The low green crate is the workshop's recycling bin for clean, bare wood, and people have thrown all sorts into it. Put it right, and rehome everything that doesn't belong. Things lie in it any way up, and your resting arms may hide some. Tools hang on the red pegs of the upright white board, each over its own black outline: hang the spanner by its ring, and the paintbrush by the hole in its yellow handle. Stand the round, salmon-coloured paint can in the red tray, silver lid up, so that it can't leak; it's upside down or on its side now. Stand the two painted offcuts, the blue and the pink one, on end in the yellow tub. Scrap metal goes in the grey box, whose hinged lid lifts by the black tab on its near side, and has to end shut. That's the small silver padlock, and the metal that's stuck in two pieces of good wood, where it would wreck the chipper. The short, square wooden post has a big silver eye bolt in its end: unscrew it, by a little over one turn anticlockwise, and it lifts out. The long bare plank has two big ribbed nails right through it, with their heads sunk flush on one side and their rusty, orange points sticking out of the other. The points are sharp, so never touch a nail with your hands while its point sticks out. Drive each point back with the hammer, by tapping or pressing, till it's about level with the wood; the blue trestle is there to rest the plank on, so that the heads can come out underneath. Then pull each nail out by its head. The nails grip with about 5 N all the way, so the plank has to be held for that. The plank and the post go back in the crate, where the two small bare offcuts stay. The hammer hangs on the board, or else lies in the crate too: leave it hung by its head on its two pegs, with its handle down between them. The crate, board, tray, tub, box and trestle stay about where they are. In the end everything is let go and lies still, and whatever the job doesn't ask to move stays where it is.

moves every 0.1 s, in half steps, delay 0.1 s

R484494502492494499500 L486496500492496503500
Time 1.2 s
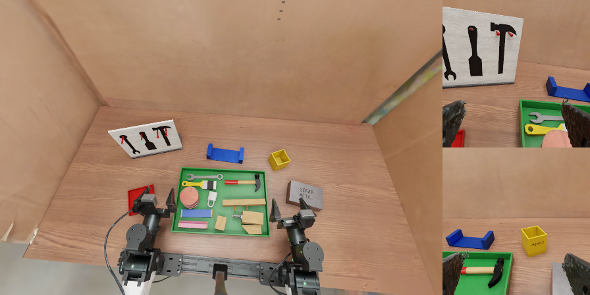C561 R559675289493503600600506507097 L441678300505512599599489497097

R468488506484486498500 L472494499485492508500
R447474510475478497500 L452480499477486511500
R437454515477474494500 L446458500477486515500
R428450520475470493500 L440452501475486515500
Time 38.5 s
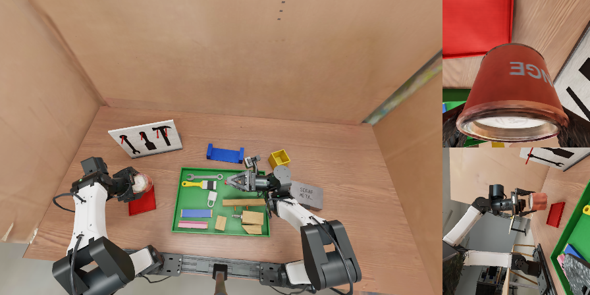C561 R503667303400498505500597526096 L413689309527589536465475590078

L469506471470454483490
L470506469470454483490
L470508469472454485490
L472510469472454487490
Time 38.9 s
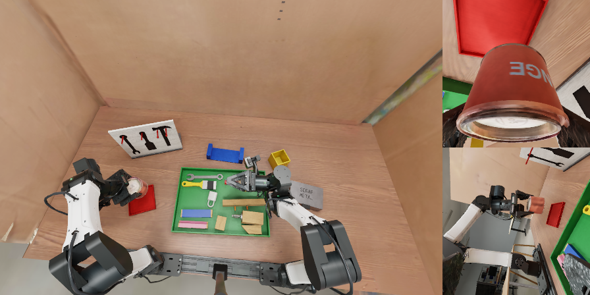C561 R503667303400498505500597526096 L408690304527592530444490582078

L479522474477464489490
L486530481483474492490
L490534485487482493490
L496532484489486493490
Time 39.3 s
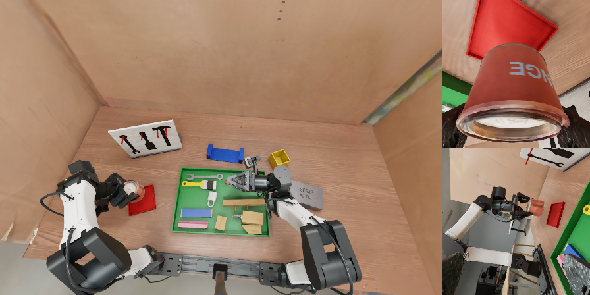C561 R503667303400498505500597526096 L405691302526593527431499572078

L502536480487490493490
L508540477487492491490
L508542479487494491490
L508538479487496491490
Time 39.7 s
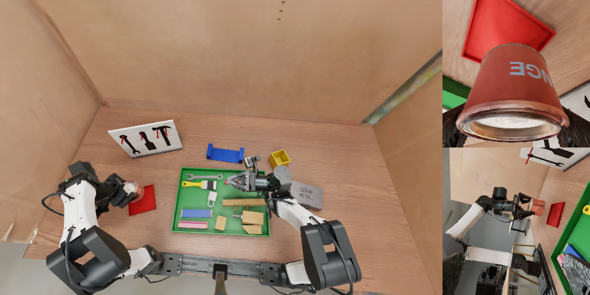C561 R503667303400498505500597526096 L404693302526593527428499570078

L508530483491496495490
L509524487496498498490
L508520485494498497490
L510516483494498497490
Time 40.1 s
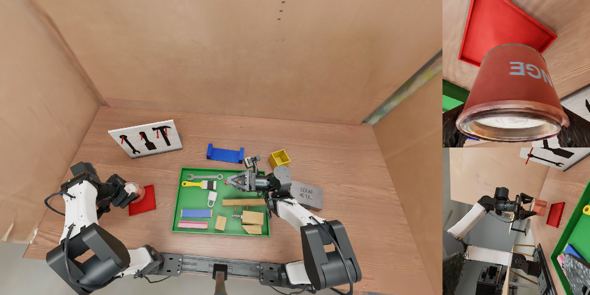C561 R503667303400498505500597526096 L404695302526593527428499570078

L510514483494498497490
L510514483494498497490
L512514483494498497490
L510514483494498497490
L509510487494498499490
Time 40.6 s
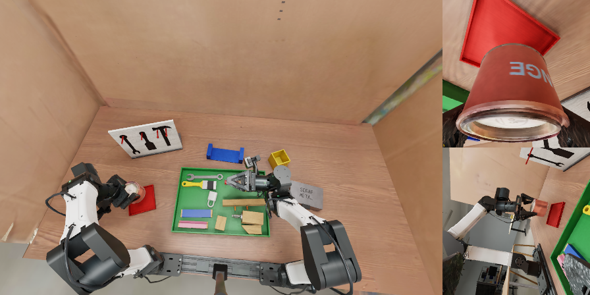C561 R503667303400498505500597526096 L404696302526593527428500569078

L507508489
L505508489
L505506489
L505506489
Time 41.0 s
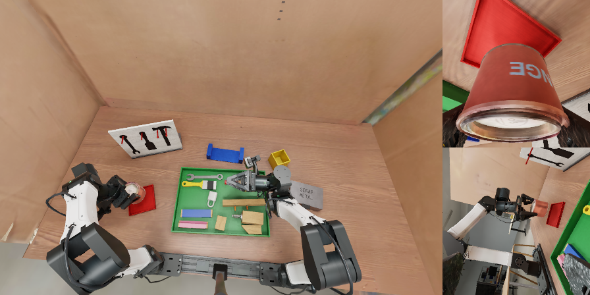C561 R503667303400498505500597526096 L404696301526593526427501569078

L511520487496500500490
L516534484494502501490
L520546480492502501490
L522550481492502501490
L516538484494500501490
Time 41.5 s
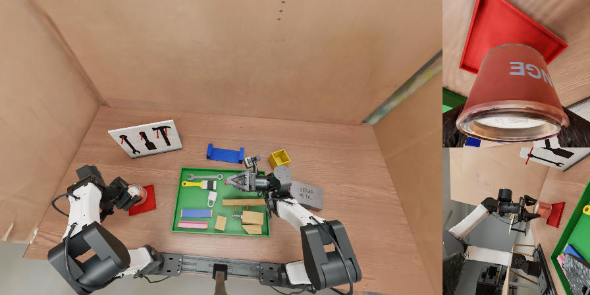C561 R503667303400498505500597526096 L405701301525593526428500569078

L514534484492500499490
L513534487492500499490
L513536487492500497490
L514536484491500495490
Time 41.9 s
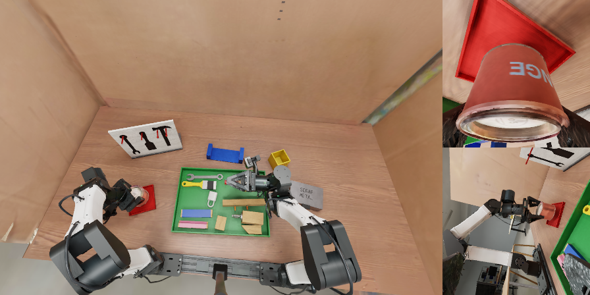C561 R503667303400498505500597526096 L406705301523594526428499569078

L514534482489500495490
L514534482489500495490
L514532482489500495490
L511522487494500497490
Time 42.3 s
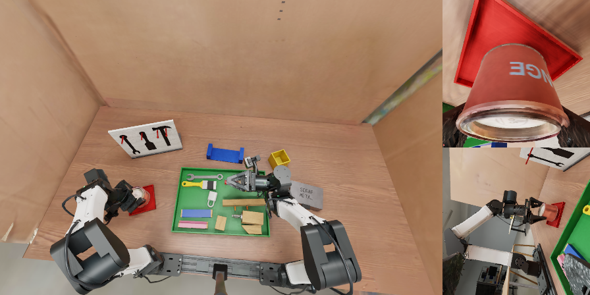C561 R503667303400498505500597526096 L406708300524594525428500569078

L507512493
L505510493
L505510493
L505510493
L505510493
L505510493
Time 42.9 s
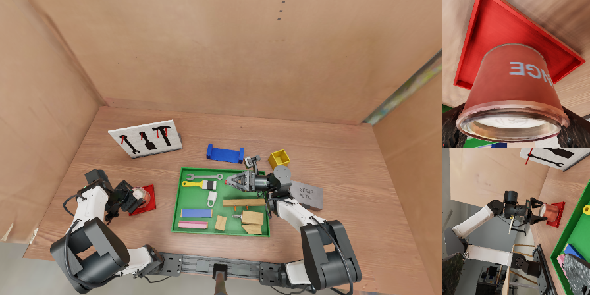C561 R503667303400498505500597526096 L406709300524594525428500569078

L505508493
L506506495
L504504496
L504504496
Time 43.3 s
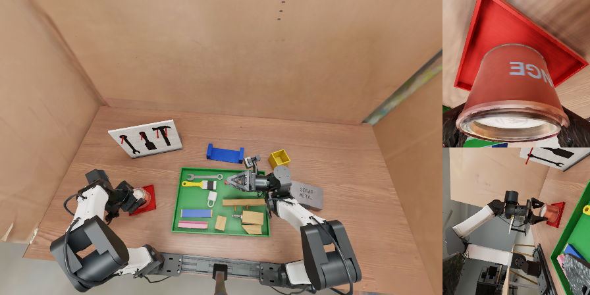C561 R503667303400498505500597526096 L406709300524594524428501569078

L504504496498500500520
L504504496500500500520
L506504495498500500517
L506504495
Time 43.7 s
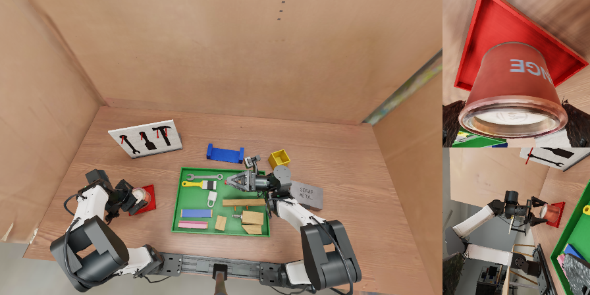C561 R503667303400498505500597526096 L406709300524594524428501569096

L506504495
L503504494
L497482488498498498500
L492462483
L486434485
L475412495506500503500
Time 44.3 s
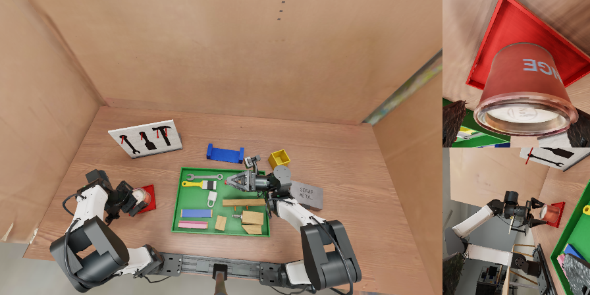C561 R503667303400498505500597526096 L408707297527594520427506568096

L487414506507508505500
L498426514505516508500
L524456534503526506483
L544480549503536508483
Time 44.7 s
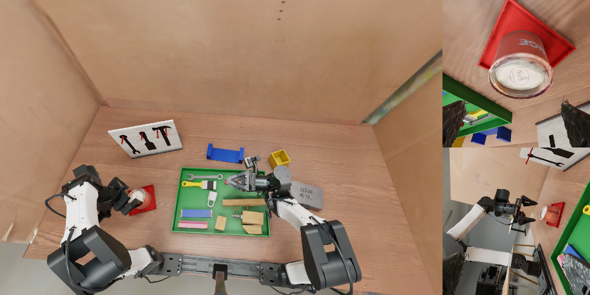C561 R503667303400498505500597526096 L407695298527594520429506570092

L541496542501530506492
L544508537498528504485
L547508541499530506485
L556508548501532506492
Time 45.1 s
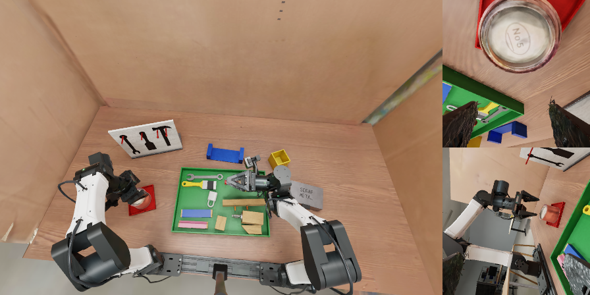C561 R503667303400498505500597526096 L416694305529595515443505582069

L559508546501532506484
L565510539501532506484
L566510537501532506493
L541508526501520506500
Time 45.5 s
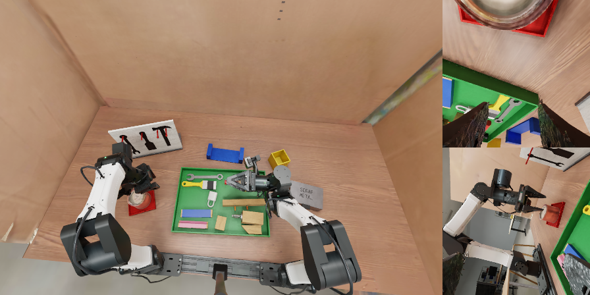C561 R503667303400498505500597526096 L429695312531595509461504592050

L543508523501518506486
L553508522501522506486
L571512526501528506493
L551510521501520506500
